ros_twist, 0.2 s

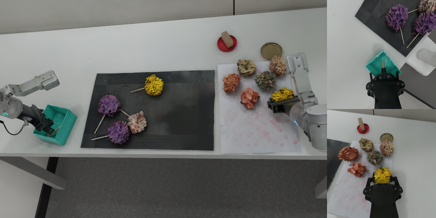R 590 -340 27, 65 18 -74, 27 -96 0, 49. L 497 350 57, 13 -16 -98, -76 -65 0, 1. Camera 155 -205 853, 43 22 -88, 10 -98 -19

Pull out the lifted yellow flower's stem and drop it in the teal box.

right_twist: {linear: {x: 0.000, y: 0.000, z: 0.000}, angular: {x: 0.00, y: 0.00, z: 0.00}}
right_gripper: {position: 0.012}
left_twist: {linear: {x: 0.000, y: 0.001, z: 0.002}, angular: {x: 0.00, y: 0.00, z: 0.00}}
left_gripper: {position: 0.000}
